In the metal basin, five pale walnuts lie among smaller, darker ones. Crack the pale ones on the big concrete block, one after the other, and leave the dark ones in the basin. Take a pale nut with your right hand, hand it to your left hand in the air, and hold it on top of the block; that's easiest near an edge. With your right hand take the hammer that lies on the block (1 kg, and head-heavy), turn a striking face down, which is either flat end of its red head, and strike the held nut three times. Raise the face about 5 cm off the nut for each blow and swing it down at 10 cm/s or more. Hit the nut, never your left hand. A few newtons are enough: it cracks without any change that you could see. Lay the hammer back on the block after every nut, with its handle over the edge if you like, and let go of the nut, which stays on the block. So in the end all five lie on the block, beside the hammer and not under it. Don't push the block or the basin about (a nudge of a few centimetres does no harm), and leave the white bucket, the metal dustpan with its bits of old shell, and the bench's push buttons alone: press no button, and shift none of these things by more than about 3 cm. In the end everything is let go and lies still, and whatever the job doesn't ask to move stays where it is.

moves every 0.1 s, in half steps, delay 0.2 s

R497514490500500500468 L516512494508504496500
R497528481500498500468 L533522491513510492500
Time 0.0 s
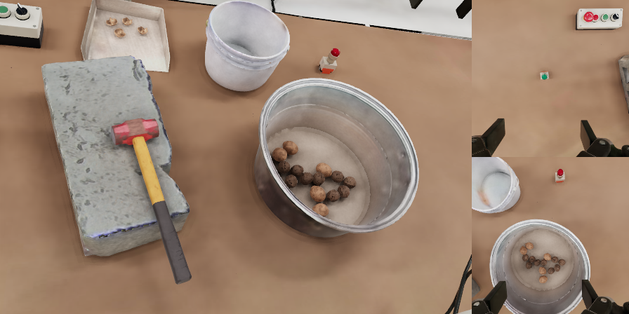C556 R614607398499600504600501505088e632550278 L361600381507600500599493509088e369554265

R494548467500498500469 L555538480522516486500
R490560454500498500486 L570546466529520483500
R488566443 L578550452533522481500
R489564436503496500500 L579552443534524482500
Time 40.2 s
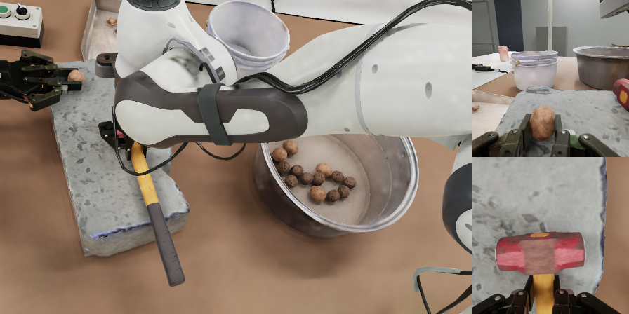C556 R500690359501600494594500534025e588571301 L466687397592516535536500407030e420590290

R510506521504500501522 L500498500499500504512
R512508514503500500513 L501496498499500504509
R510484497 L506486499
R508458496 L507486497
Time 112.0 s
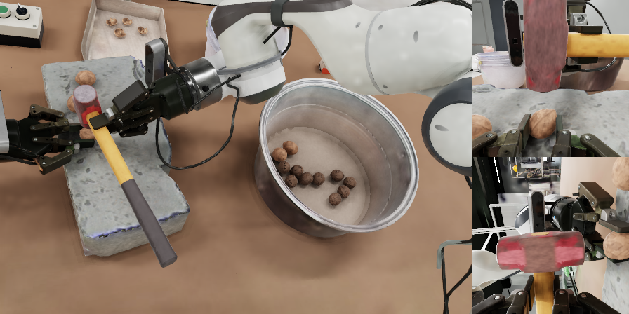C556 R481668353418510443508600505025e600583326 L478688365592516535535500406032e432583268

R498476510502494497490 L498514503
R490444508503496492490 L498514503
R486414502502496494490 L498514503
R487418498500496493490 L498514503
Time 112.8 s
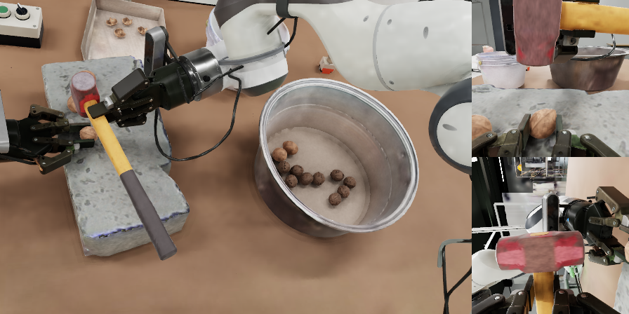C556 R480658355419508443505600507025e601582325 L478688365592516535535500406032e432583268

R508622496497496493490 L498514503
R516626501501494496490 L498514503
R525622510501494496490 L498514503
R513544509502494497490 L498514503
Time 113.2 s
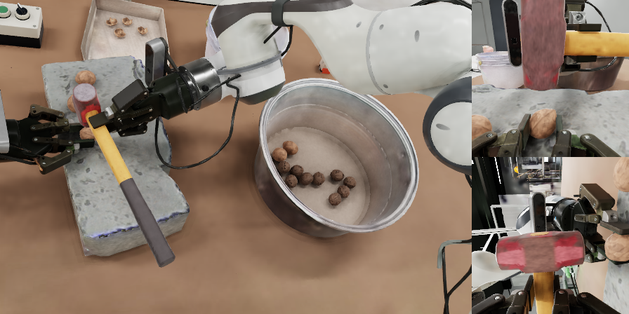C556 R481667354418509443508600505025e600583326 L478688365592516535535500406032e432583268

R499476509503494495490 L498514503
R498452510503494492490 L498514503
R499428509503494492490 L498514503
R510434507506494485490 L498514503
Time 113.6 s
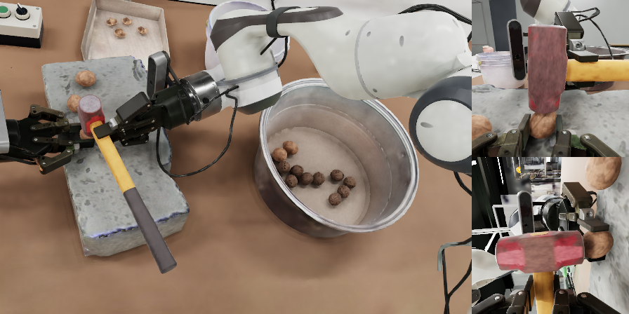C556 R482672354418507444506600505025e600586329 L478688365592516535535501406032e432583268

R523450506510496475490 L498514503
R530484502515498461490 L498514503
R536510498519500452490 L498514503
R535526495521502446490 L498514503
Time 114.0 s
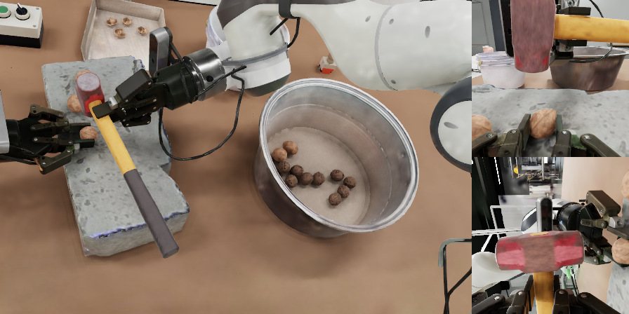C556 R482661357418512444510599508025e602580325 L478688366592516535535501406032e432583268

R532532496525502444490 L498514503
R529532496525504444490 L498514503
R527530499525504444490 L498514503
R527526504526504445490 L498514503
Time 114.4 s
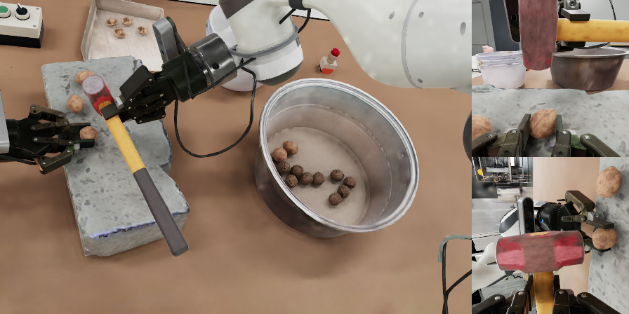C556 R486663357422535448532593516025e604573317 L478688366592516535535501406032e432583268

R528524509526506445490 L498514503
R526522516528506446490 L498514503
R526520518529506447490 L498514503
R525518520529506447490 L498514503
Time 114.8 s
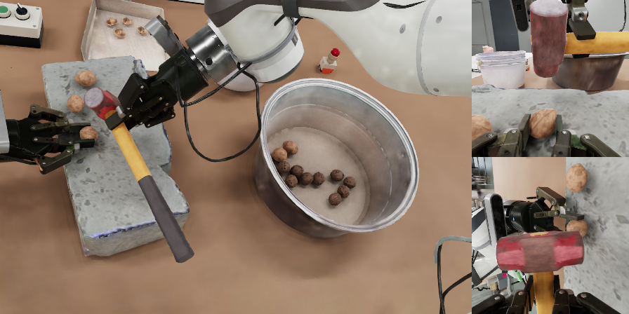C556 R489667356433559455555580525025e603567309 L478688366592516535535501406032e432583268

R524516524531508449490 L498514503
R522514528531508449490 L498514503
R521512529533508450490 L498514503
R517510531534508451490 L498514503
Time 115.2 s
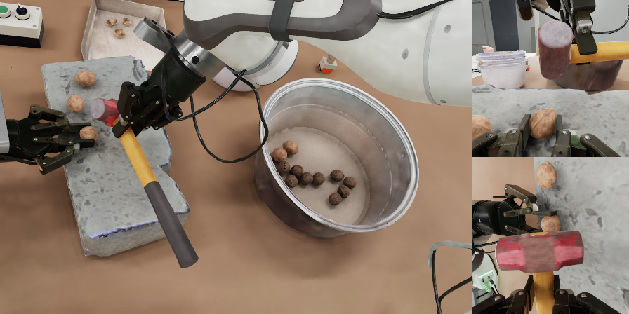C556 R493671356451579464573560531025e601565304 L478688366592516535535501406032e432583268

R514508536535508454490 L498514503
R507506539535508454490 L498514503
R503506544537506455490 L498514503
R501506544536506452490 L498514503
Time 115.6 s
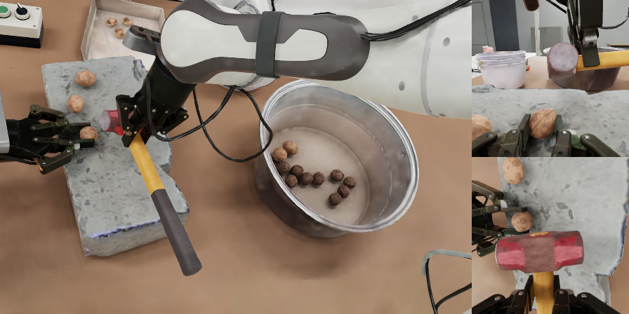C556 R498675355471592474587536534025e599564300 L478688366592516535535501406032e432583268

R498508545536504452490 L498514503
R493526549531502463490 L498514503
R491538552524500476490 L498514503
R491544555520500485490 L498514503
